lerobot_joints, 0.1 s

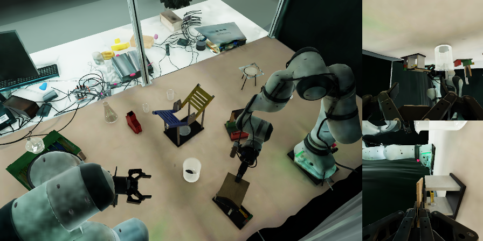R joints 56 30 -4 -152 111 88 -92, 47 -60 110, -48 87 -2, 1 -1 -100, 5. L joints 4 -6 -3 -165 -59 101 -19, 199 318 171, -38 -86 -35, 92 -40 0, 88. Camera -189 381 1154, 52 -29 -80, -49 -87 0
{"right_j1.pos": 55.5, "right_j2.pos": 30.0, "right_j3.pos": -4.2, "right_j4.pos": -151.9, "right_j5.pos": 111.5, "right_j6.pos": 88.1, "right_j7.pos": -92.2, "right_grip.pos": 6, "left_j1.pos": 4.3, "left_j2.pos": -5.7, "left_j3.pos": -3.2, "left_j4.pos": -164.7, "left_j5.pos": -58.6, "left_j6.pos": 101.3, "left_j7.pos": -18.6, "left_grip.pos": 100}

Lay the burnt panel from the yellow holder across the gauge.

{"right_j1.pos": 55.1, "right_j2.pos": 32.9, "right_j3.pos": -4.1, "right_j4.pos": -150.6, "right_j5.pos": 111.6, "right_j6.pos": 86.3, "right_j7.pos": -93.4, "right_grip.pos": 0, "left_j1.pos": 4.3, "left_j2.pos": -5.7, "left_j3.pos": -3.2, "left_j4.pos": -164.7, "left_j5.pos": -58.6, "left_j6.pos": 101.3, "left_j7.pos": -18.6, "left_grip.pos": 100}
